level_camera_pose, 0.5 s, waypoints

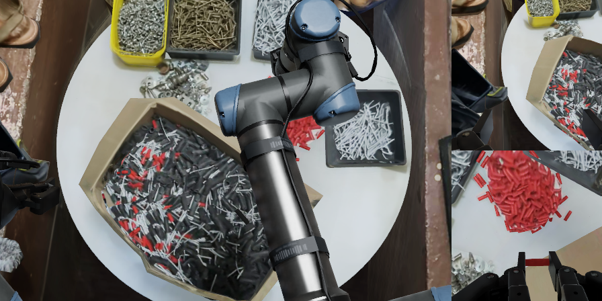R 123 1125 402, -5 100 -5, 44 -2 -90, 26. L -328 926 183, 8 88 47, 99 -1 -15, 88. Camera 1350, 0 97 24, 100 0 0
R531781351495600495544498410026 L418731296508588547599499485088

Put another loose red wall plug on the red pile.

R536823353493599492573500432000
